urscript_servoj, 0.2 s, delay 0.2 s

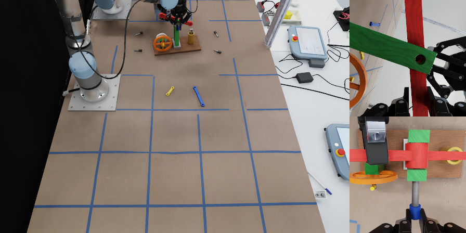R joints 110 -83 102 -110 -93 -80, 456 -88 200, 0 -6 -100, 99 15 -1, 15. L joints -88 -132 -131 83 10 -111, 396 -9 208, 22 -98 1, 34 8 94, 26. Camera 426 -1138 1018, 0 51 -86, 100 -1 0
servoj([1.9187, -1.4415, 1.7822, -1.9111, -1.6293, -1.3934]) # right
rq_move(211) # right
servoj([-1.5341, -2.3006, -2.2859, 1.4572, 0.1778, -1.9388]) # left
rq_move(182) # left

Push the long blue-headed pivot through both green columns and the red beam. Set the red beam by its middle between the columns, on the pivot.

servoj([1.9321, -1.4291, 1.7683, -1.9065, -1.6394, -1.4003]) # right
rq_move(254) # right
rq_move(180) # left
